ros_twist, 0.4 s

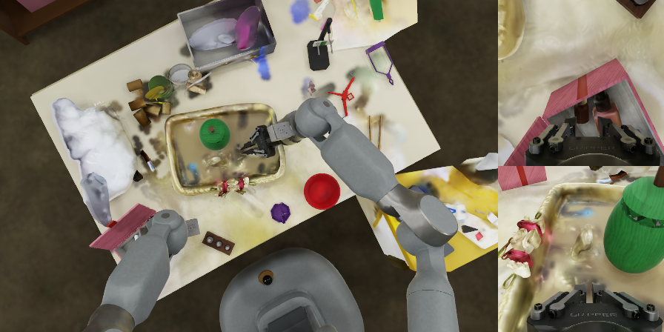R 583 -149 38, 12 64 -76, 98 -18 0, 8. L 496 190 47, 9 29 -95, -96 28 0, 29. Camera 469 -108 1263, 5 -3 -100, -47 -88 0

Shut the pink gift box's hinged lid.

right_twist: {linear: {x: 0.016, y: 0.001, z: 0.018}, angular: {x: 0.20, y: -0.08, z: -0.13}}
right_gripper: {position: 0.009}
left_twist: {linear: {x: 0.003, y: 0.004, z: 0.075}, angular: {x: 0.00, y: 0.00, z: 0.01}}
left_gripper: {position: 0.030}
